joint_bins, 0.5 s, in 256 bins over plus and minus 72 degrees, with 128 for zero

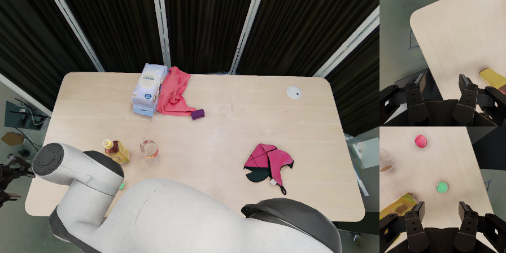R joints 40 21 23 -112 -11 132 135, 291 288 163, 0 0 -100, -93 36 0, 53. L joints 48 -42 -7 -154 -5 112 -70, 249 459 313, 0 -1 -100, 94 -35 0, 53. Camera 206 2 902, 38 1 -93, 5 -100 1

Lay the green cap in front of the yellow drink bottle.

128 128 128 128 128 128 128 158 128 128 128 128 128 128 128 158
